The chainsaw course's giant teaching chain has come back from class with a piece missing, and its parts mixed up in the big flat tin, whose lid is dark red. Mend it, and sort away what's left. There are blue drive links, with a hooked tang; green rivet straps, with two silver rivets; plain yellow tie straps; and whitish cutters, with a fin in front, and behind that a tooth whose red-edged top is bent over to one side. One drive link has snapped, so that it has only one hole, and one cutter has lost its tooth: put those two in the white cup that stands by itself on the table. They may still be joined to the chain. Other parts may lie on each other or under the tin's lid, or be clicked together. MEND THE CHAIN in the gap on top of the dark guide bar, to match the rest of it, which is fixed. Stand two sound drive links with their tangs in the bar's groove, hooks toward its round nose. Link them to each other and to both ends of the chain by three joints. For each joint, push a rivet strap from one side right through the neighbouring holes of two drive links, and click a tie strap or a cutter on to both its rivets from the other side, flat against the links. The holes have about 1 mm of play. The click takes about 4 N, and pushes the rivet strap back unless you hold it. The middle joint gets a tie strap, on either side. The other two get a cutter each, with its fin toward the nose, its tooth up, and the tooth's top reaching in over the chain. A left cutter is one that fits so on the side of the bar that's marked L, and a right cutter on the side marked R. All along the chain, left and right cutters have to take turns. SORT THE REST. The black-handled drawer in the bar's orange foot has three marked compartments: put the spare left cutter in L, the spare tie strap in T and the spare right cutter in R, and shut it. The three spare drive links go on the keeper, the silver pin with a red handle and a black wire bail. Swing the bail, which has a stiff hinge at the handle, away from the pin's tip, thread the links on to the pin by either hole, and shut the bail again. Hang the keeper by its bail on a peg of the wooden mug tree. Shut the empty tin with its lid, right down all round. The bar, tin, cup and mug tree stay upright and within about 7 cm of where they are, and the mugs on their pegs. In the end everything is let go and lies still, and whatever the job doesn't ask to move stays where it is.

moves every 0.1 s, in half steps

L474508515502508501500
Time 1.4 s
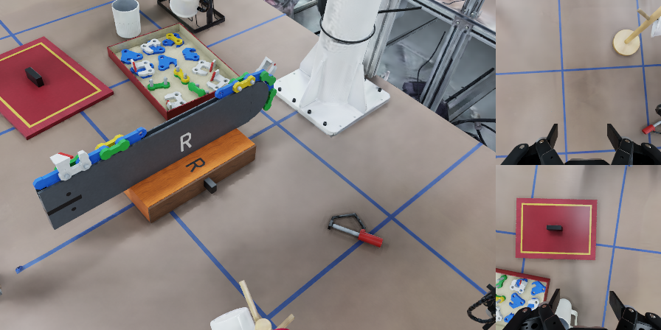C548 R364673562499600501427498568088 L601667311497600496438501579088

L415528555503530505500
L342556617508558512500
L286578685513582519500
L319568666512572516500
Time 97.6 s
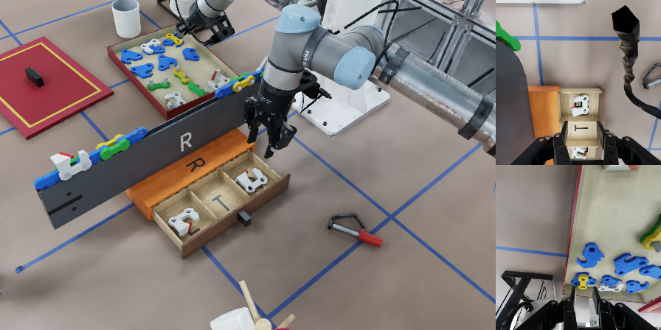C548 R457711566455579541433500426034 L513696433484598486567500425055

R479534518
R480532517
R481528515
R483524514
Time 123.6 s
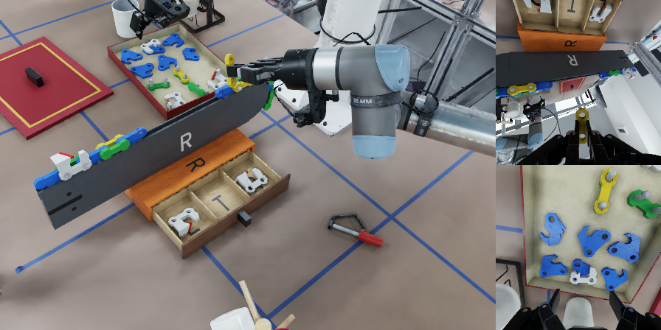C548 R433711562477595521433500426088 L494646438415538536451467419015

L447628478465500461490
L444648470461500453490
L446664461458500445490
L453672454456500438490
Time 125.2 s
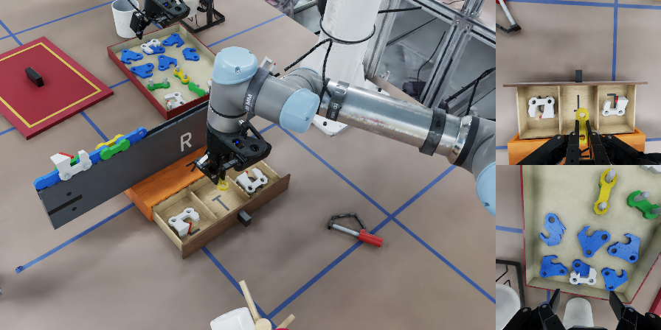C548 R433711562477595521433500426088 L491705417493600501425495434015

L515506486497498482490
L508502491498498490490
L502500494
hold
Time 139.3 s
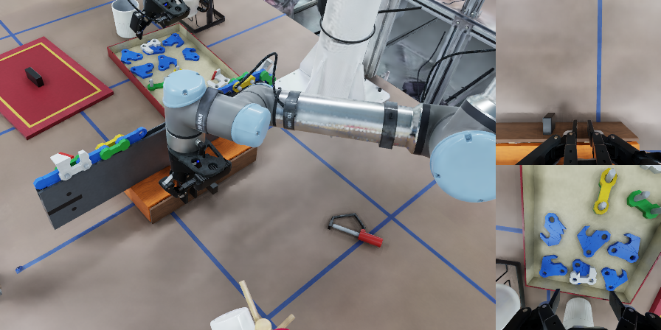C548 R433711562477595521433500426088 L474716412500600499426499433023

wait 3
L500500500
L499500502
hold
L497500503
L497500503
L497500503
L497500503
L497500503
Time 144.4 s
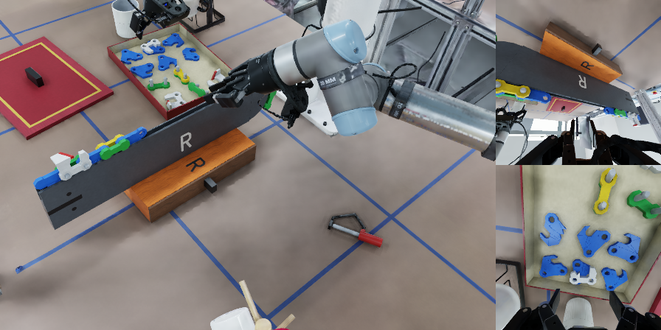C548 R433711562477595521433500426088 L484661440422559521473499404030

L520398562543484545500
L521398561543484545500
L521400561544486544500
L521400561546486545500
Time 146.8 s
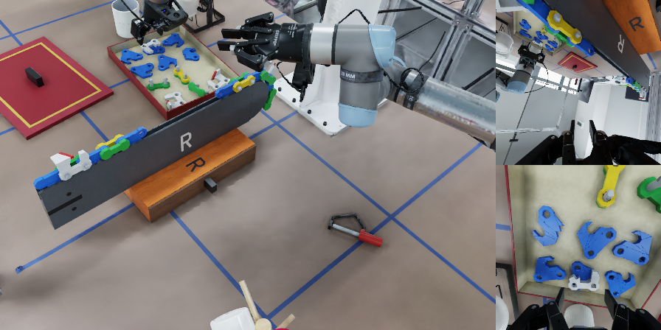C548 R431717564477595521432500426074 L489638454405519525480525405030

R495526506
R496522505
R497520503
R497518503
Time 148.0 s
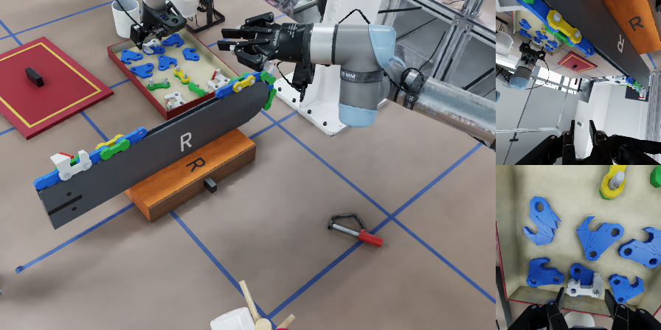C548 R430722565477595521432500426074 L489638453405518525480525405030

R501502498500500500460
R500500500500500500460
R500500500
R500500500500500500460
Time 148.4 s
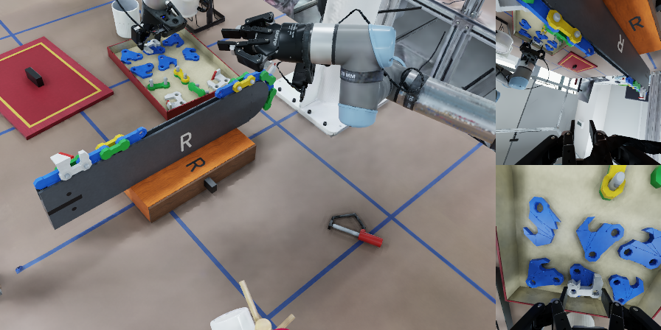C548 R430722564477595521433500426064 L489638453405518525480525405030

R500500500500500500460
R500500500500500500460
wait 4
R503484497
R508470494
R511454491
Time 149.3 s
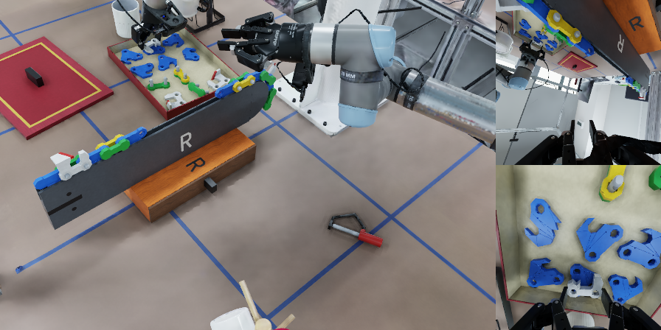C548 R431721564477595521433500426064 L489638453405518525480525405030

R512444489
R513438488
R513436488
R511450491
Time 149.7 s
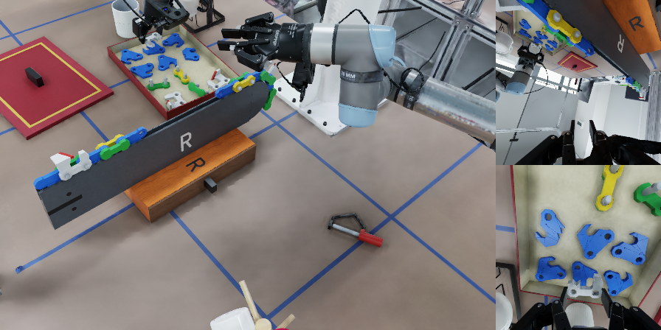C548 R432714563477595521433500426064 L489638453405518525480525405030

R507464495
R503478497
R500488500
R500494500
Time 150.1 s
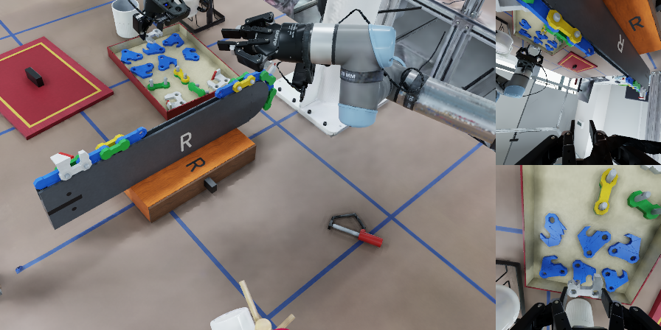C548 R433711562477595521433500426064 L489638453405518525480525405030

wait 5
R500500497
R502502491497504500490
R504502480492508501490
R509502465486512501490
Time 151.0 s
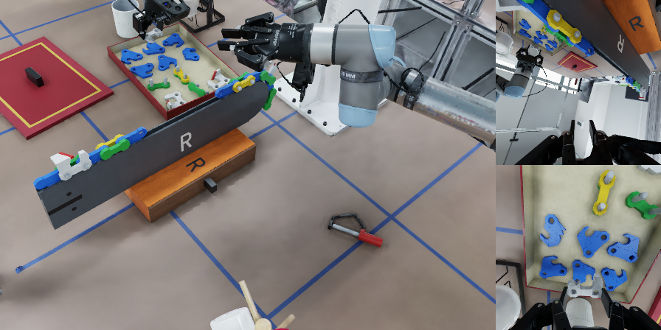C548 R433710562477595521432500427064 L489638453405518525480525405030

R512504450480518501490
R517504435476522503490
R521502421469528502490
R525502408465534501490
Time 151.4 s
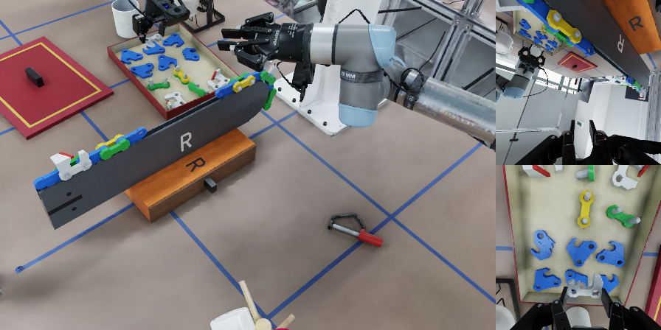C548 R435711555478597514426493433064 L489638453405518525480525405030

R531498394460538500490
R536496383454544497490
R539490373451548495490
R545484364447554491490
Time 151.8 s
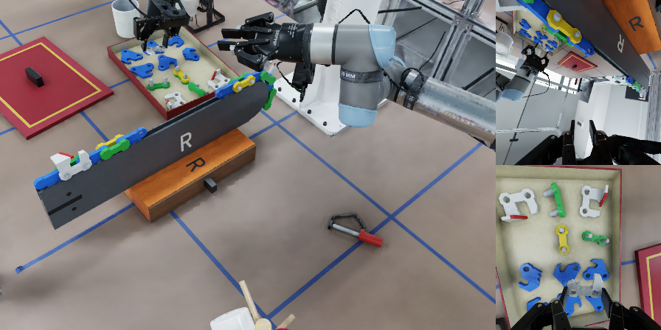C548 R439710541480598499415482451064 L489638453405518525480525405030

R551478356444558485490
R554472350441562483490
R559464347439564476490
R563454343437566472490
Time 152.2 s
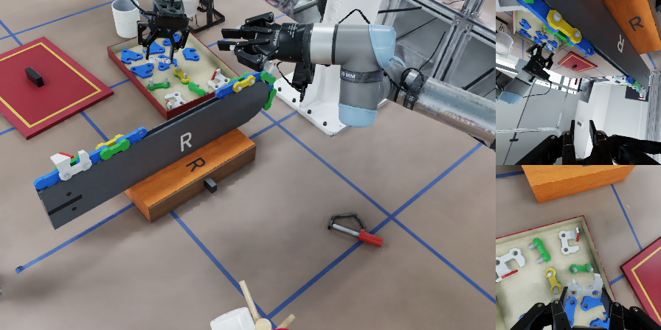C548 R445707523483596479405479479064 L489638453405518525480525405030

R566446342437568466490
R569436342436570460490
R570428344437570453490
R570420346437570448490
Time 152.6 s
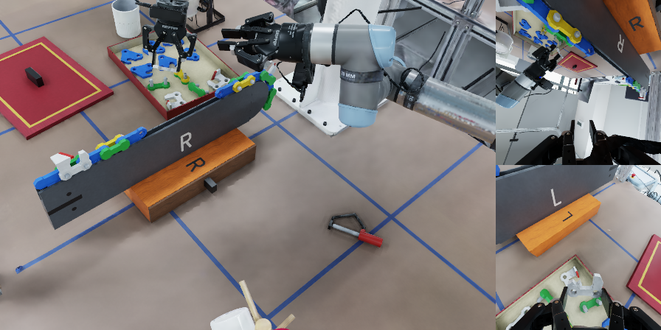C548 R453699504489590458401493511064 L489638453405518525480525405030

R572412350438570440490
R571404358437568435490
R570396365439566431490
R569390372441562427490
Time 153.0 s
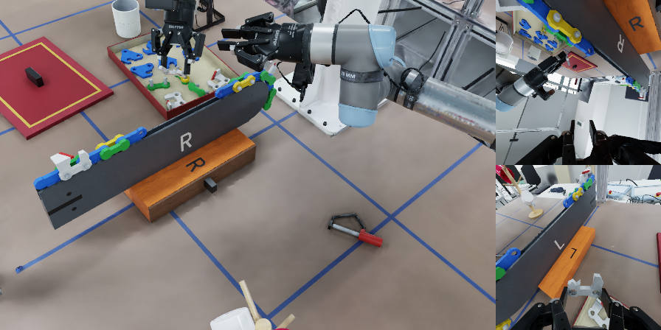C548 R461688486495578438410524537064 L489638453405518525480525405030

R567386381444558422490
R565384389446556419490
R560382398449552416490
R556382408452546415490
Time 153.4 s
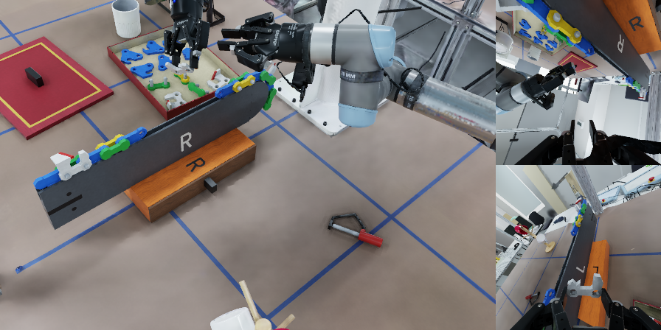C548 R469674472502562422435560546064 L489638453405518525480525405030

R553382418454542415490
R549384426456538417490
R545388436460534418490
R540394445463528420490
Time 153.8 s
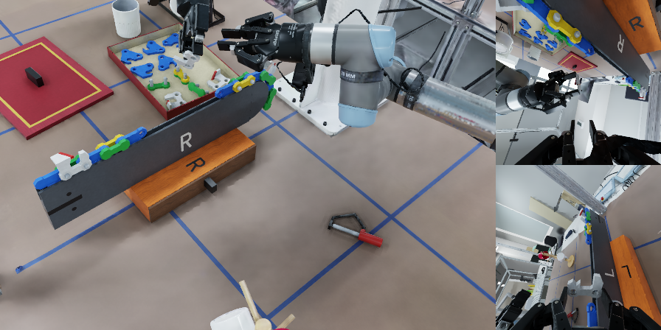C548 R474660463506545411468585541064 L489638453405518525480525405030

R535400454467524426490
R530408460470520428490
R526416467473516434490
R524426473475514441490
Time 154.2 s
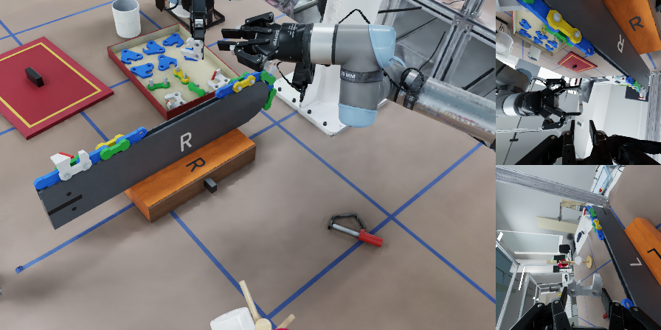C548 R478648458509530405499595530064 L489638453405518525480525405030

R520436477479510448490
R516446482483508456490
R512458486488506465490
R509470492490504475490
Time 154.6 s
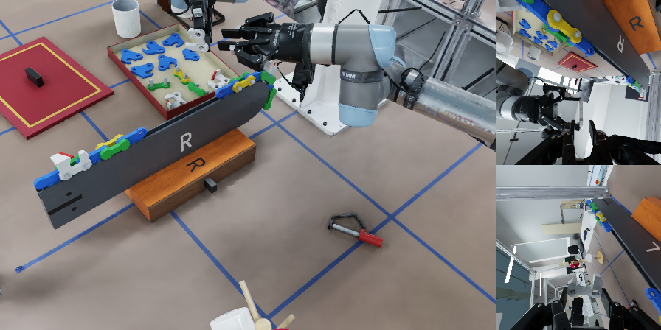C548 R480641456511521403518596523064 L489638453405518525480525405030

R507482495495502485490
R505490497497502492490
R504496498
hold
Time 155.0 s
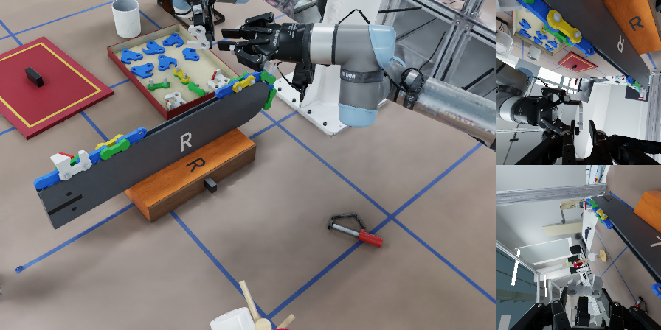C548 R480639455510519402523595521064 L489638453405518525480525405030

hold
hold
hold
hold
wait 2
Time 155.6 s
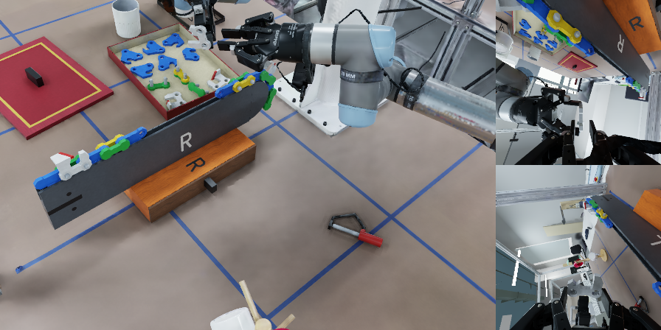C548 R480639455510518402523595520064 L489638453405518525480525405030

L492502503500500500490
L485504505499500502490
L481504507499500502490
L478504507
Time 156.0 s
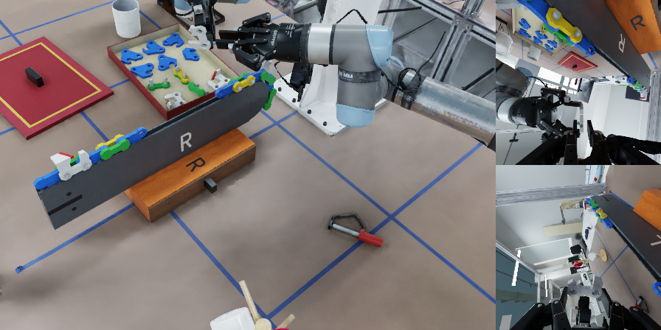C548 R480639455510519402523595520064 L487638454405518525480525405021

L476504506
L476502506
L478502504
L479502503
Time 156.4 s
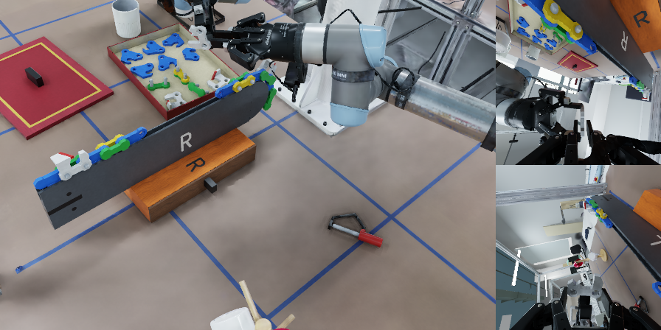C548 R481639455510519402523595521064 L485639455405518525480525405019

L482502503
L483502501
L483502501
L486500501
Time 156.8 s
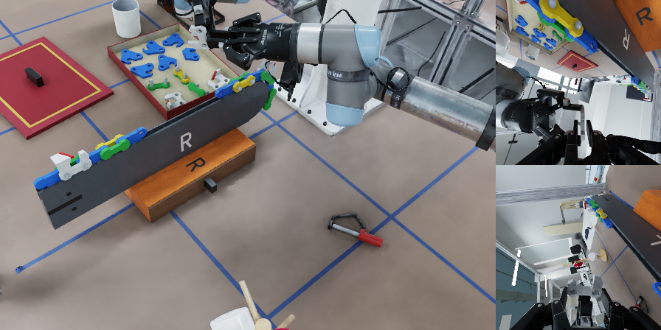C548 R480639455510519402523595521064 L483639456405518525480525405020

L486500501
L489500501
L489500501
L490500499
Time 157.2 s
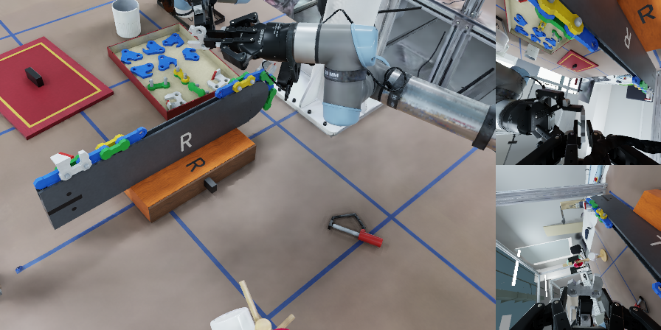C548 R480639455510519402523595521064 L481640456405518525480525405020

L490500499
L490500499
L490500499
L490500499
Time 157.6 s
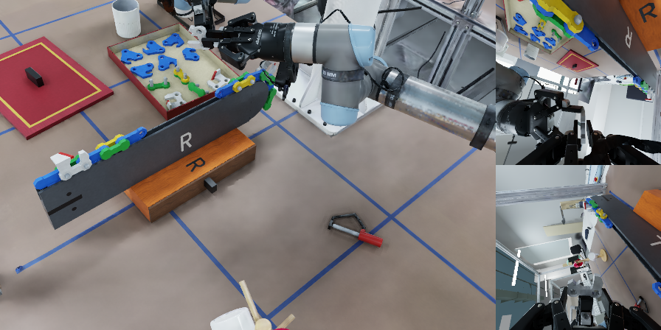C548 R480639455510519402523595521064 L480640456405518525480525405020

L492498501
L492498501
L493498499
L491500498
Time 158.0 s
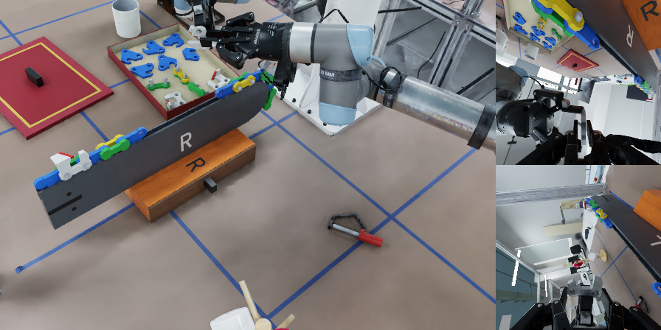C548 R480639455510519402523595521064 L479640457405518525480525405020

L491500498
L493500499
L496500499
L496498499500500500480
